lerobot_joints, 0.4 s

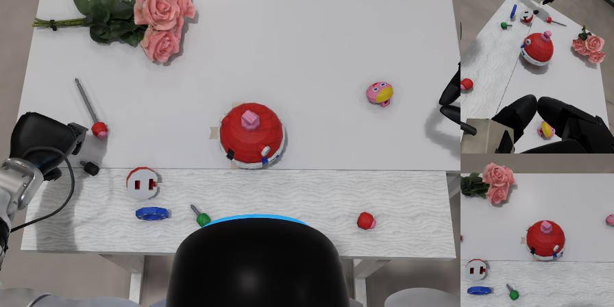R joints -42 -88 58 21 45 -39 1, 299 -248 204, 13 83 -55, 89 15 43, 0, tips -6 75 122, -10 82 120, -48 36 55. L joints -31 72 -51 28 31 -15 25, 295 317 58, 4 5 -100, 84 -55 1, 30, tips 19 65 124, 18 102 129, 51 47 52. Camera -1 2 845, 35 5 -93, -1 -100 -6
{"right_j1.pos": -41.9, "right_j2.pos": -88.3, "right_j3.pos": 57.8, "right_j4.pos": 20.9, "right_j5.pos": 45.1, "right_j6.pos": -39.0, "right_j7.pos": 0.6, "right_grip.pos": 0, "right_thumb_x.pos": -6.2, "right_thumb_y.pos": 74.9, "right_thumb_z.pos": 122.1, "right_index_x.pos": -9.6, "right_index_y.pos": 81.7, "right_index_z.pos": 119.5, "right_middle_x.pos": -47.5, "right_middle_y.pos": 36.4, "right_middle_z.pos": 55.3, "left_j1.pos": -31.2, "left_j2.pos": 72.4, "left_j3.pos": -50.9, "left_j4.pos": 27.9, "left_j5.pos": 31.3, "left_j6.pos": -14.9, "left_j7.pos": 25.1, "left_grip.pos": 31, "left_thumb_x.pos": 18.9, "left_thumb_y.pos": 65.1, "left_thumb_z.pos": 124.2, "left_index_x.pos": 18.4, "left_index_y.pos": 101.5, "left_index_z.pos": 128.9, "left_middle_x.pos": 51.4, "left_middle_y.pos": 46.8, "left_middle_z.pos": 52.0}

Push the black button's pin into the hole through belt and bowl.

{"right_j1.pos": -41.9, "right_j2.pos": -88.3, "right_j3.pos": 57.8, "right_j4.pos": 20.9, "right_j5.pos": 45.1, "right_j6.pos": -39.0, "right_j7.pos": 0.6, "right_grip.pos": 0, "right_thumb_x.pos": -6.2, "right_thumb_y.pos": 75.3, "right_thumb_z.pos": 121.9, "right_index_x.pos": -9.7, "right_index_y.pos": 81.9, "right_index_z.pos": 119.6, "right_middle_x.pos": -47.5, "right_middle_y.pos": 36.4, "right_middle_z.pos": 55.3, "left_j1.pos": -25.4, "left_j2.pos": 72.0, "left_j3.pos": -51.0, "left_j4.pos": 12.2, "left_j5.pos": 37.1, "left_j6.pos": 4.7, "left_j7.pos": 23.7, "left_grip.pos": 37, "left_thumb_x.pos": 18.9, "left_thumb_y.pos": 65.2, "left_thumb_z.pos": 124.2, "left_index_x.pos": 18.2, "left_index_y.pos": 100.8, "left_index_z.pos": 128.8, "left_middle_x.pos": 51.4, "left_middle_y.pos": 46.8, "left_middle_z.pos": 52.0}
